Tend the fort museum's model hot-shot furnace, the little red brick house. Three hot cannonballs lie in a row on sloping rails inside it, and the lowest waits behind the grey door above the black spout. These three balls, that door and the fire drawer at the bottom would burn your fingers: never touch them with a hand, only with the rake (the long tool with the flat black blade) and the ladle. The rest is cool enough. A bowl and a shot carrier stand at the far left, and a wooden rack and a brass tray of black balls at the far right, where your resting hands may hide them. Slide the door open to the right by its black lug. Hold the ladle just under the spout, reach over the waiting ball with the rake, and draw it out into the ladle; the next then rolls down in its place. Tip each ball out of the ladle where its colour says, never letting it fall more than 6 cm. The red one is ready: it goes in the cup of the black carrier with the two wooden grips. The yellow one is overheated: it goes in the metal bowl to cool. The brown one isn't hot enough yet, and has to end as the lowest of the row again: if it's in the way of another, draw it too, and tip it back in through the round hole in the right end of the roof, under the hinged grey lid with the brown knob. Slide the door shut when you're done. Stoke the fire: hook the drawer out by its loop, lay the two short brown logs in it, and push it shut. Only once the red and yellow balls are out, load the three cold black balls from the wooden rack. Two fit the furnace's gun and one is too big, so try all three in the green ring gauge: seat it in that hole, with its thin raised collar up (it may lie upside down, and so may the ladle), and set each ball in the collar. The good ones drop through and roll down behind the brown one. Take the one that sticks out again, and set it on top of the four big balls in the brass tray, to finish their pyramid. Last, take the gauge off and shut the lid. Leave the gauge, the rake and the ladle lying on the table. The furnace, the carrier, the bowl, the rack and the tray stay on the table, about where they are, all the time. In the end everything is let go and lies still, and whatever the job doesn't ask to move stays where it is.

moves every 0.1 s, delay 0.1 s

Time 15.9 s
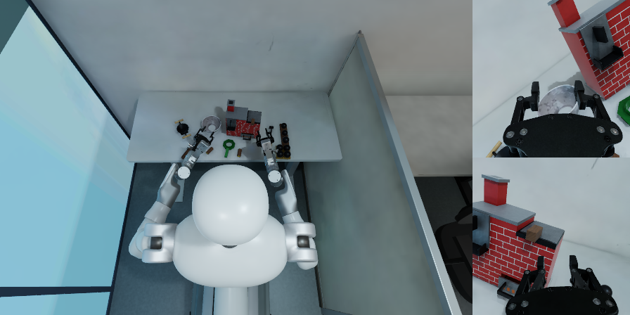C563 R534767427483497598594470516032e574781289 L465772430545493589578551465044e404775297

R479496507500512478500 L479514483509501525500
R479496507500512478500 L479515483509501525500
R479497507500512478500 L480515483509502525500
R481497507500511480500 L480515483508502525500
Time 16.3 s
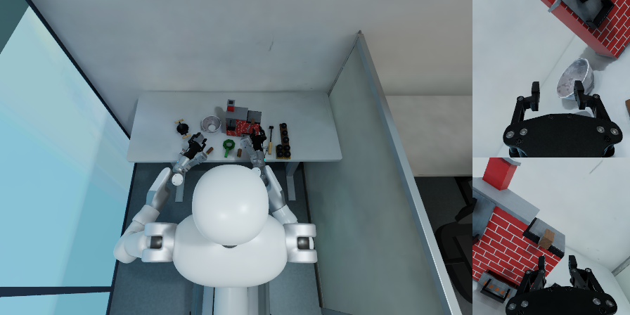C563 R528766430502501600580440499031e568782297 L456777423548497588553580474043e394768292

R482498506500509483500 L479514484508501525500
R491498516500505491500 L479514483509501525500
R497499526 L479514483509501525500
R506491519501500509500 L479515483508501525500
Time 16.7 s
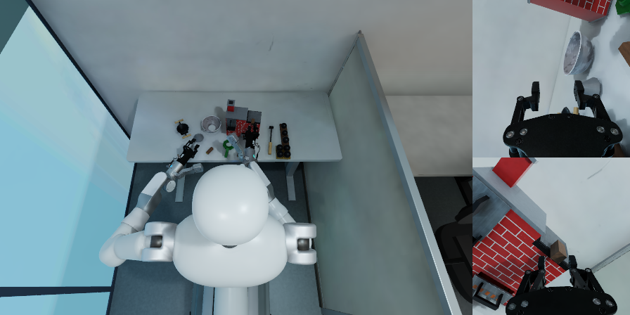C563 R523766435512500599567426492031e561780306 L448782417549502587520597486043e385761288

R509484506502500519500e497500501 L479514483508501524500
R513482499503500524500e497502494 L481513485508501522500
R517482498503501524500 L483512486507501521500
R523487498503502525500 L491507491504501512500
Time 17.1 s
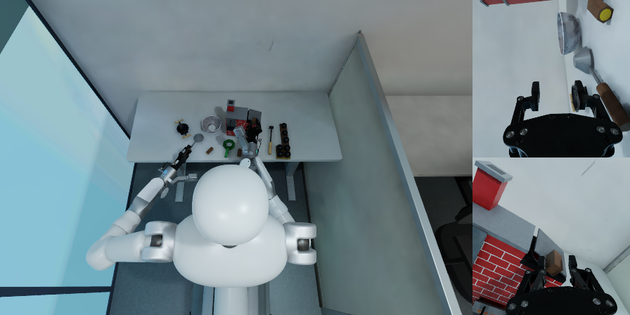C563 R526760437511501599586450491031e559780306 L439788410548508587483599500043e379753285

R524491498503501525500 L497503496501501503500
R525498498502501525500e503503489
R525501497502501525500e505503490
R525505498503501520500
